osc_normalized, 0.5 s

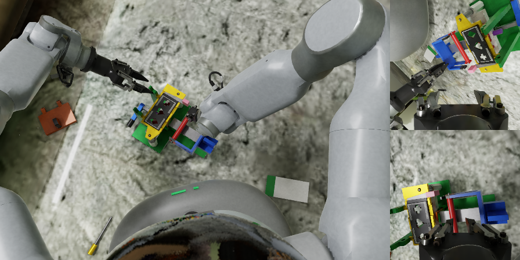R 396 -58 193, 22 18 -96, -77 -58 -28, 23. L 506 57 304, -32 -74 -59, 80 12 -59, 66. Camera 115 -5 1261, 24 -5 -97, -20 -98 0

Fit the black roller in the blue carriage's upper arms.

[-0.094, -0.408, 0.150, -0.048, 0.093, -0.293, 0.53, 0.000, 0.000, 0.000, 0.000, 0.000, 0.000, -0.36]
